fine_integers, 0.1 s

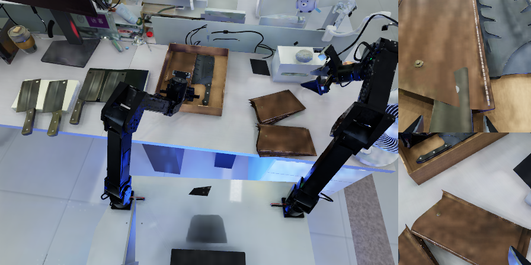R 394 -341 232, 36 68 -63, 80 -58 -16, 87. L 496 125 32, 83 -8 -55, -12 -99 -4, 47. Camera -193 24 847, 50 2 -87, 4 -100 0
39362,-34104,23200,-22215,-10302,-9253,8695,49556,12525,3191,27349,-1993,14829,4748

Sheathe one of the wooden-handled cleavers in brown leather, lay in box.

39366,-34107,23203,-22214,-10305,-9256,8780,47821,13471,3596,28539,-2287,13428,4788
